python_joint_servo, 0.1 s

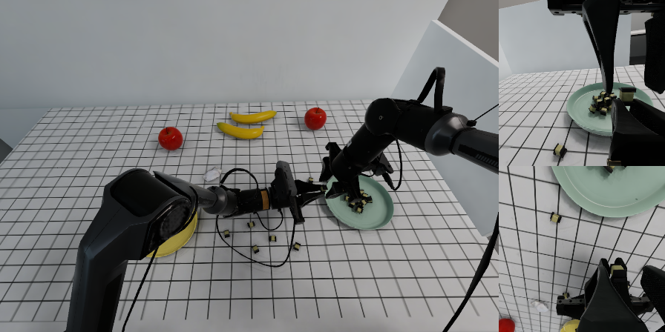R joints 16 100 -75 15 63 89, 333 -146 123, 9 21 -97, -98 -16 -12, 40. L joints -36 131 -66 49 -64 -13, 335 -131 95, 17 -98 -4, -98 -17 -14, 12. Camera 28 33 583, 63 2 -78, 0 -100 -3
right.servo_j([0.287, 1.740, -1.317, 0.268, 1.099, 1.558])
right.gripper.move(0.040)
left.servo_j([-0.636, 2.285, -1.153, 0.860, -1.120, -0.225])
left.gripper.move(0.012)

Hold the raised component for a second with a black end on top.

right.servo_j([0.287, 1.739, -1.317, 0.271, 1.092, 1.547])
right.gripper.move(0.035)
left.gripper.move(0.000)
